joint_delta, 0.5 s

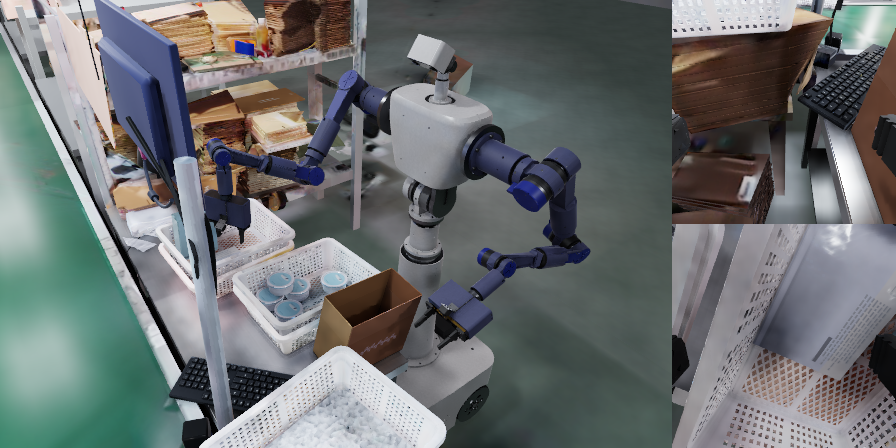R joints -44 104 102 -73 -21 114 -40, 627 -258 233, 4 0 -100, 53 -85 2, 82. L joints 118 93 -77 -130 21 34 -13, 374 421 227, 94 -2 -35, -2 -100 0, 82. Camera 1080 1033 1188, -46 -68 -56, -83 56 0

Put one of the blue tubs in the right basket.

R467584404548501477459501 L500503503498503500501500
